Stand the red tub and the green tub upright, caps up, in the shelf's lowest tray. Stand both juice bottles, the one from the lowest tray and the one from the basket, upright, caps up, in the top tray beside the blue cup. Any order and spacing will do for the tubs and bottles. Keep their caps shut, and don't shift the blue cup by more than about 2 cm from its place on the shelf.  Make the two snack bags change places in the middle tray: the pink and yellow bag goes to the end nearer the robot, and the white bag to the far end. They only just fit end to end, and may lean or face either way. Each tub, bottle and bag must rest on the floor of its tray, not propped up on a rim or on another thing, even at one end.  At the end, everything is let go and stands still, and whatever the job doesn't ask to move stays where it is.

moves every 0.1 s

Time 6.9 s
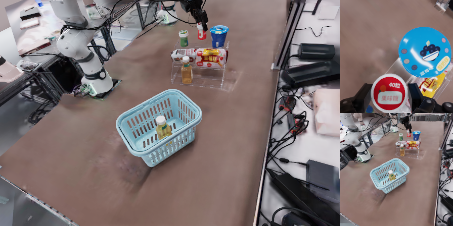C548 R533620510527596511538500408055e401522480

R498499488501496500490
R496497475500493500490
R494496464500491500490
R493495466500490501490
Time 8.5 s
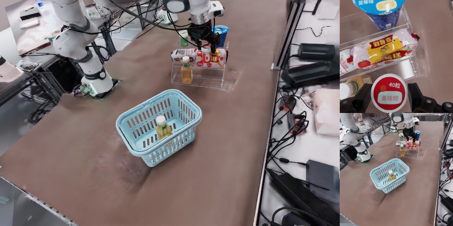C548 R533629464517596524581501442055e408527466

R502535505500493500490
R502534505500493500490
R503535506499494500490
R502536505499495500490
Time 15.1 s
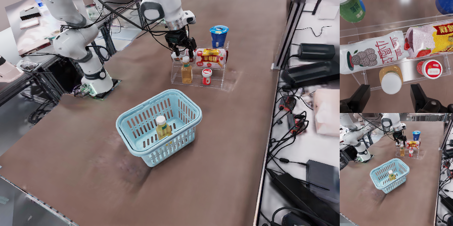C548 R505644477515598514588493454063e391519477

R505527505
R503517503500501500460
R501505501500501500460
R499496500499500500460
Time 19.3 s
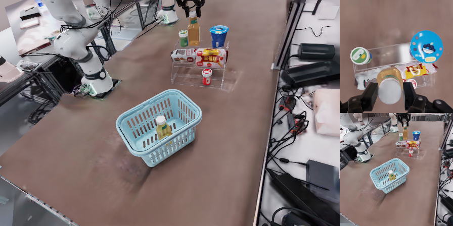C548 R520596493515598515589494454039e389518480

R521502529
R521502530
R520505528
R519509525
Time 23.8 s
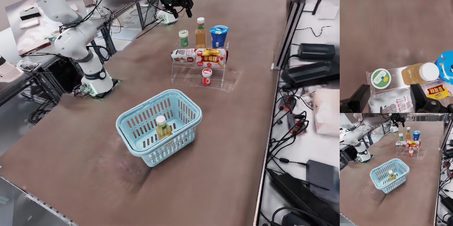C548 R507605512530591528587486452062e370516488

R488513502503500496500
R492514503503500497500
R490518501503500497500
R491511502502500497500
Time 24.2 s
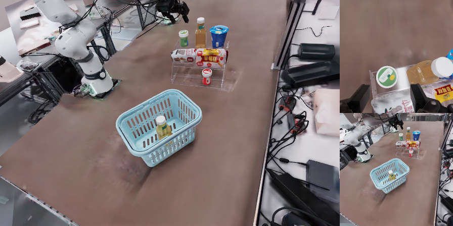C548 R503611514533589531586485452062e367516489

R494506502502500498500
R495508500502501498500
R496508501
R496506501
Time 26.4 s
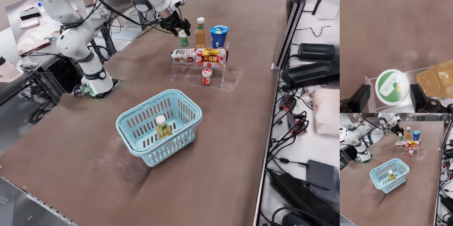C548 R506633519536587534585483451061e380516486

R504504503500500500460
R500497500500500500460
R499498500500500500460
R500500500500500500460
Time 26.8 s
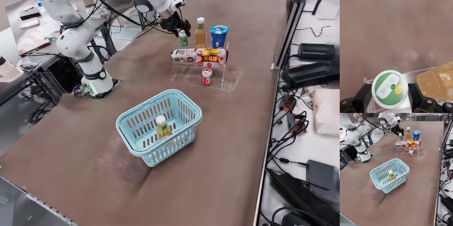C548 R506633520537587534585483451056e381516486

R501500500500500500460
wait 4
R500485500
R500471500
R498464501
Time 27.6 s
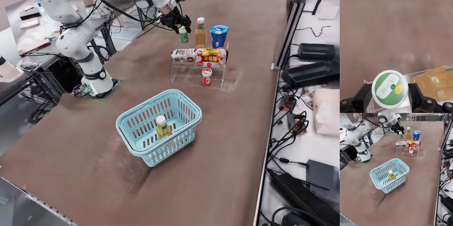C548 R507625520537587534585483451055e378516486

R497471500
R499488499
R500497499
R499502499
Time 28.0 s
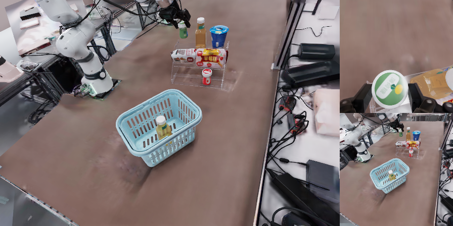C548 R507620520536587534585483451055e373516487

hold
hold
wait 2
R497499488
R495497475
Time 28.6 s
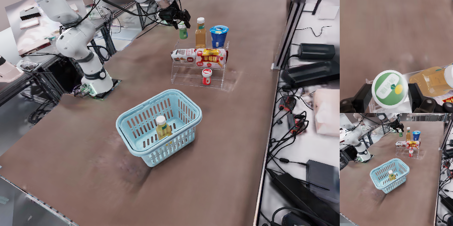C548 R506620516537587533585483451055e373516487

R492496465
R492496466
R493498466
R495499466
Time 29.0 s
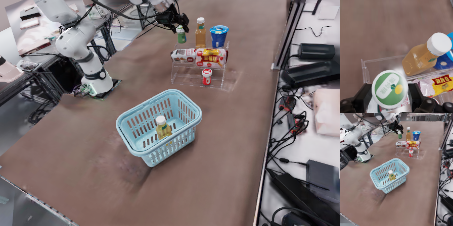C548 R504619502537587533585483451055e369515486

R496499465
R497500466
R498501465
R499502465
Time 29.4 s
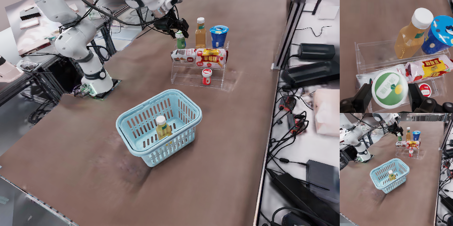C548 R502619487537587533585483450055e369515484

R499503465
R500511469
R500519473
R502529487
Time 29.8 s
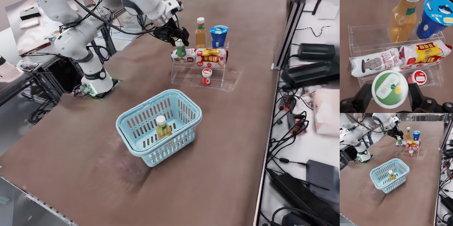C548 R502625475536587534585483451055e373515481

R504534496
R503536504
R503536505
R503534506
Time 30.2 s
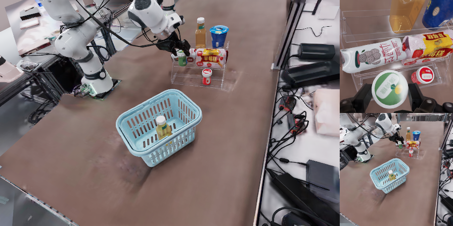C548 R502639475536587534586484451055e382517478

R504535507
R504535507
R504535507
R505533507
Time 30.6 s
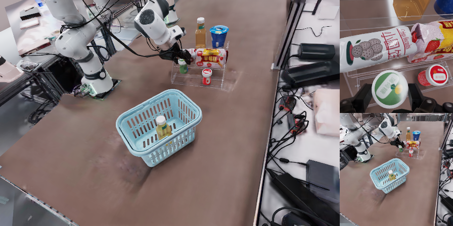C548 R503654478536587534586484451055e393519476

R505528506
R504521504
R503515503
R503513502
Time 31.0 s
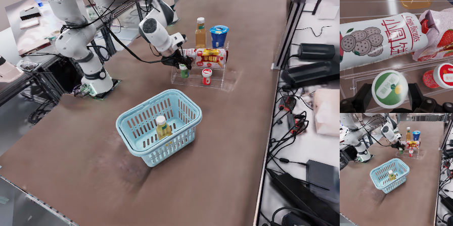C548 R504662479536587534585483451055e400522475

R502513502
R502509501
R502506501
R502506501
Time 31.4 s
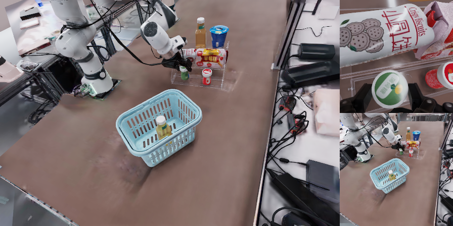C548 R504666480536587534585483451055e403523474

R501509500
R502509500
R502507500
R502505501
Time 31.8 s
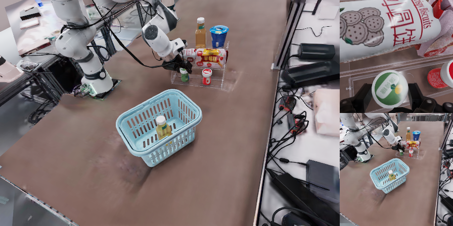C548 R504669480536587534585483451055e406524473

R501503501500500500514
R502500501500500500507
R502499501501500500507
hold
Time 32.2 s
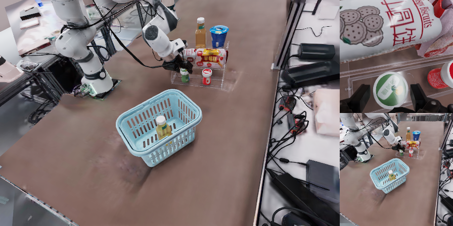C548 R504670480536587534585483451063e406525473

hold
hold
hold
hold
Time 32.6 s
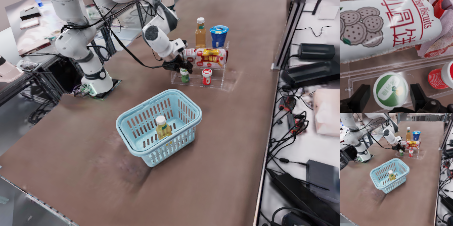C548 R504670480536587534586484451062e406525473

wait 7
R495488495
R489476490
R486460486500502501500
R487456487501504503500
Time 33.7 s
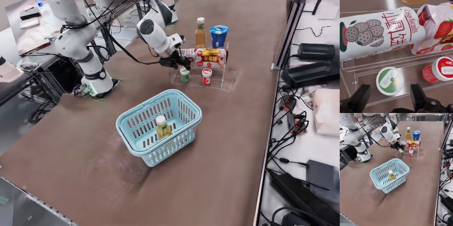C548 R501659476536587534584484449062e396520475

R495451488501509506500
R499447487502512508500
R500447483502514509500
R499451480503515510500
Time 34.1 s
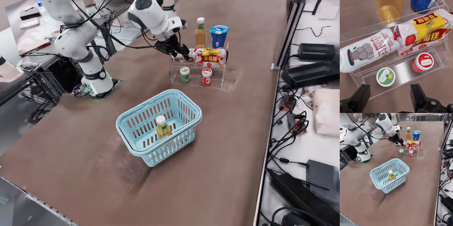C548 R501639471534589531576493436062e382516478

R495470472502516510500
R493482469502516509500
R490495467502515508500
R490498467502514508500
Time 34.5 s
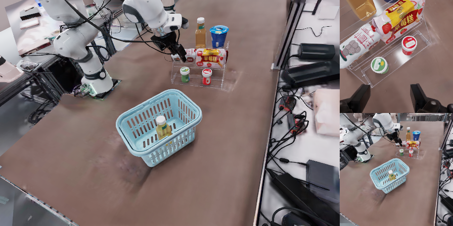C548 R498631456528593526557506418062e378516478

R491499466501515508500
R492500466501515507500
R491500467501515507500
R490500466501515507500
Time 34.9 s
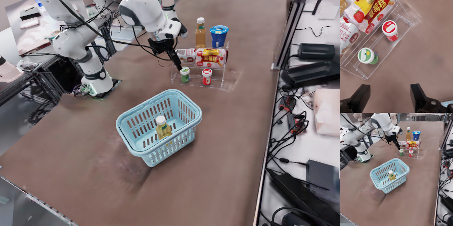C548 R494631444524595522538512408062e379516476

R491499466500515507500
R492499467500514506500
R491499467500515506500
R491500466500515506500
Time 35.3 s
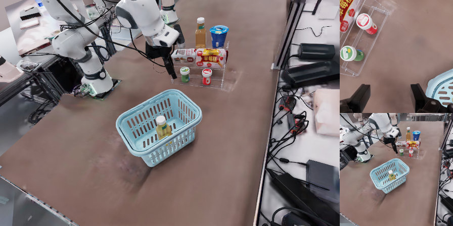C548 R489631427519597517513515402062e381517472

R491500466500515507500
R492499466500515506500
R492499466500515506500
R491499466499516505500
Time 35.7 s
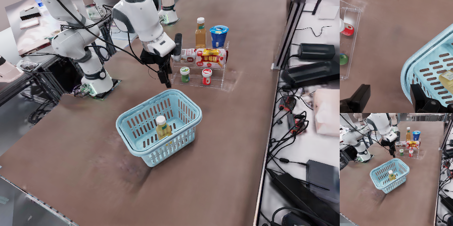C548 R485631413514598513488515402062e385518468

R491500467499516506500
R492500467499515505500
R492500466499515505500
R492499465498516505500
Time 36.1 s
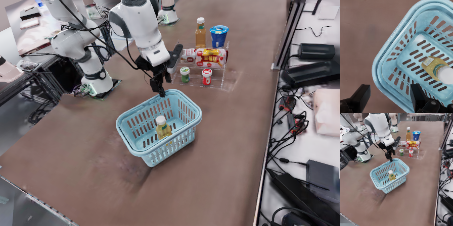C548 R481631398509599508464511407062e388519464

R491499466498516505500
R492499467498515504500
R492499467498515504500
R493499472498513504500
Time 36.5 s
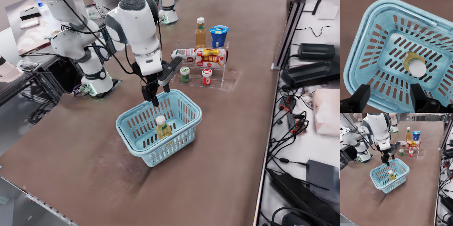C548 R477631384504600504443505418062e391521459

R496499480499509503500
R497499485499507502500
R497499486499507501500
R497499487499506501500
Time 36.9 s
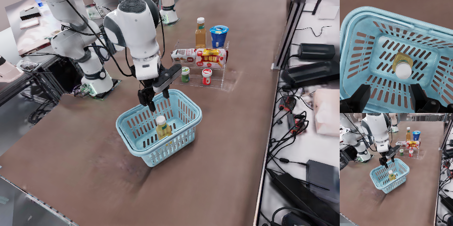C548 R475631377502600502434502425062e393523457

R498500490499505501500
R499500492499504501500
R499499494500503501500
R499499496
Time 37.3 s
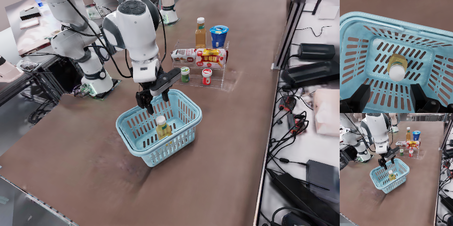C548 R474631374500600501430501428062e394523455

R499499496500502500500
R500500495499502500500
R499499493499503500500
R500500496
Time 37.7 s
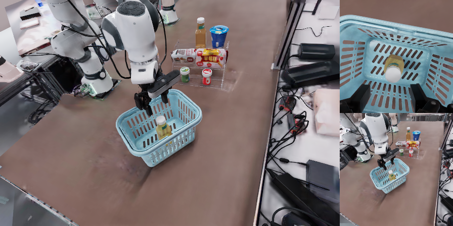C548 R474631372500600500428500431062e394524455

R501500499
R502500501
R502499501
hold
hold
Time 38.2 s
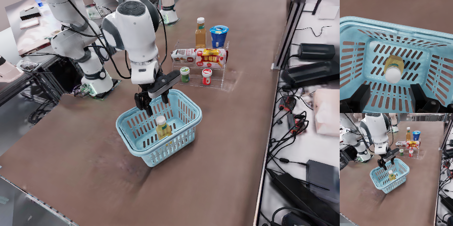C548 R474631372500600500428500431062e395524454

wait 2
R500513499
R500526499
R500535498
R501533498
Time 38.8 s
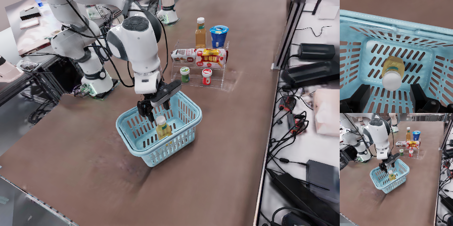C548 R474642372500600501428500431062e397526452

R500527499
R500528500
R500517500500500500460
R501505499500500500460
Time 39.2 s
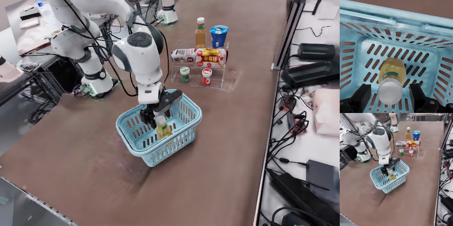C548 R474651371499600500427500431056e400528450

R501496499500500500460
R500498501500500500460
R499501501500500500460
R500501501500500500461
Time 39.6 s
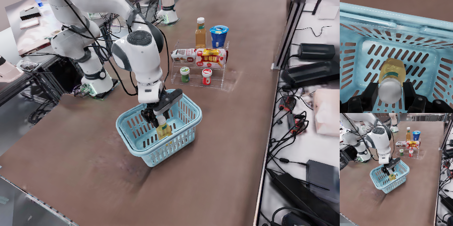C548 R474650371500600500428500431038e400528450

R500501501500500500461
R500501500500500500461
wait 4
R500486500
R500472500
R500462500
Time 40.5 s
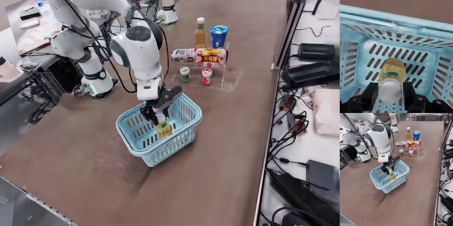C548 R474644372500600500428500431038e399527451

R500463499
R499482499
R500494498
R500497498
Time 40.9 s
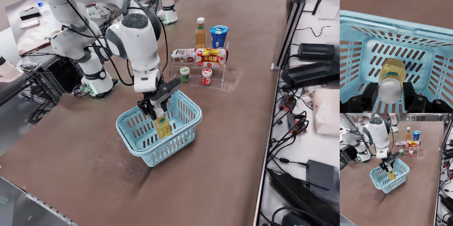C548 R474639372499600501428500431038e396525453

R501496498
R501495498
R501495498
R500496499
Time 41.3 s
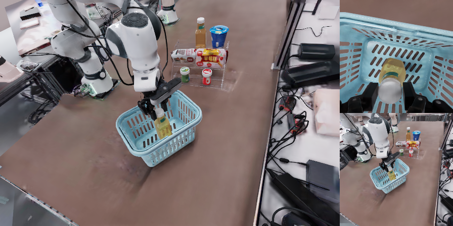C548 R474638371500600500427500431038e396525453

R499498500
hold
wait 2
R500485500500498500490
R500470500500497500490
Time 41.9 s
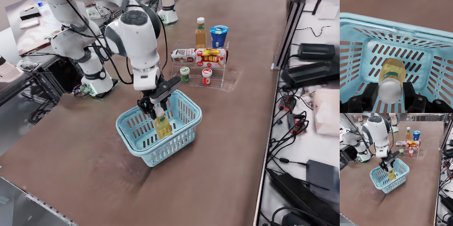C548 R474634371500600500429500430038e395524454

R500451500500495500490
R500444501500494500490
R501443500500494500490
R501444500501494500490
